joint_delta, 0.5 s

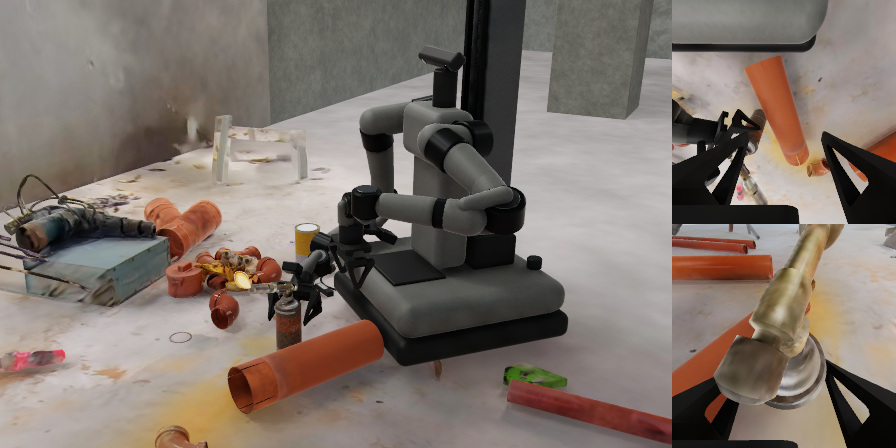R joints 13 23 -32 -112 -4 21 -20, 426 62 131, 55 71 -45, 79 -61 0, 89. L joints -4 73 -7 -142 -23 -50 -92, 305 173 273, 0 -2 -100, 1 100 -2, 89. Camera 891 1625 974, -33 -88 -34, -94 35 0

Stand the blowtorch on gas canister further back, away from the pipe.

R499506500472505519494444 L500500500500500500500499
